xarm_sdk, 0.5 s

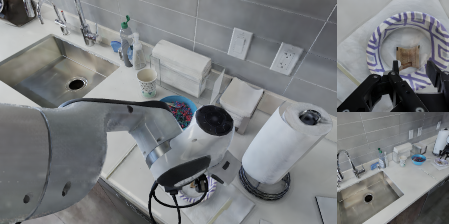R 552 -367 77, 8 5 -100, 75 66 9, 45. Camera 290 -451 724, 51 36 -78, 58 -81 0
arm.set_servo_cartesian([552.4, -367.2, 77.4, 174.6, 0.9, 131.2])
arm.set_gripper_position(439)

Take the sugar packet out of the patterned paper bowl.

arm.set_servo_cartesian([564.4, -366.7, 65.7, 180.2, -0.1, 134.6])
arm.set_gripper_position(443)
